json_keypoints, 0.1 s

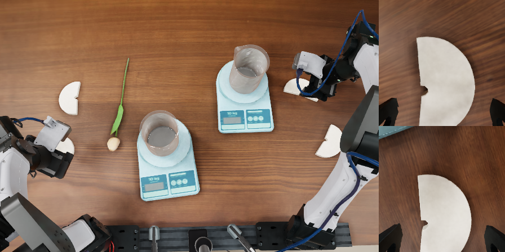R 417 -329 42, 14 31 -94, 94 -34 3, 71. L 219 377 38, 25 -4 -97, -42 -90 -7, 77. Camera 29 29 889, 30 -2 -95, -2 -100 1
{"right": {"points": [399.6, -366.0, 154.8, 373.9, -313.3, 40.6, 459.7, -344.1, 43.4]}, "left": {"points": [188.0, 382.1, 154.0, 198.1, 333.7, 34.5, 239.1, 420.9, 41.7]}}

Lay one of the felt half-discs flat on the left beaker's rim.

{"right": {"points": [393.8, -361.0, 197.4, 379.7, -305.1, 82.5, 456.8, -356.1, 85.4]}, "left": {"points": [202.4, 386.7, 136.9, 203.8, 333.4, 19.3, 245.3, 419.2, 19.6]}}
